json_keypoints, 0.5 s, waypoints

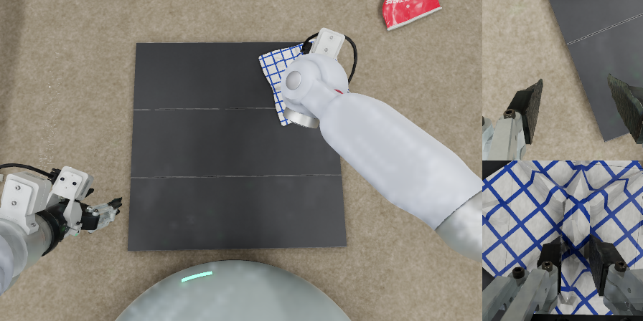R 586 -234 40, 42 -21 -88, -46 -89 0, 22. L 343 216 120, 31 -14 -94, -43 -90 0, 59. Camera 287 -38 732, 17 -3 -99, -9 -100 2
{"right": {"points": [535.6, -208.5, 146.0, 595.7, -215.1, 40.2, 576.4, -252.7, 40.0]}, "left": {"points": [306.3, 233.1, 232.5, 326.4, 180.4, 119.5, 360.2, 251.7, 119.8]}}

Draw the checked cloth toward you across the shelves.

{"right": {"points": [459.8, -201.7, 146.0, 509.3, -217.8, 37.5, 499.4, -235.2, 37.3]}, "left": {"points": [306.1, 233.1, 232.4, 325.9, 179.8, 119.4, 360.3, 252.3, 119.7]}}
